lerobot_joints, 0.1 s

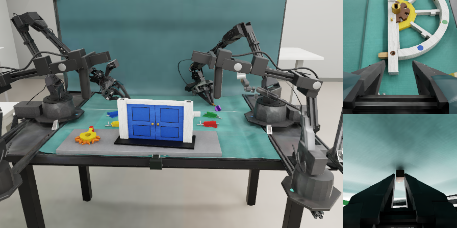R joints -44 30 7 3 88 3, 218 -233 4, -45 -39 -80, 66 -75 0, 10. L joints 6 -22 71 25 -16 -19, 11 163 80, -2 -82 -57, -100 2 0, 37. Camera -1175 -92 477, 93 4 -36, 5 -100 0
{"right_j1.pos": -44.5, "right_j2.pos": 30.3, "right_j3.pos": 6.8, "right_j4.pos": 2.7, "right_j5.pos": 87.8, "right_j6.pos": 2.9, "right_grip.pos": 16, "left_j1.pos": 6.2, "left_j2.pos": -22.1, "left_j3.pos": 71.5, "left_j4.pos": 24.6, "left_j5.pos": -15.9, "left_j6.pos": -19.0, "left_grip.pos": 57}

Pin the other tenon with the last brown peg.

{"right_j1.pos": -44.5, "right_j2.pos": 27.3, "right_j3.pos": 5.8, "right_j4.pos": 2.7, "right_j5.pos": 91.9, "right_j6.pos": 3.1, "right_grip.pos": 0, "left_j1.pos": 6.2, "left_j2.pos": -22.1, "left_j3.pos": 71.5, "left_j4.pos": 24.6, "left_j5.pos": -15.9, "left_j6.pos": -19.0, "left_grip.pos": 58}
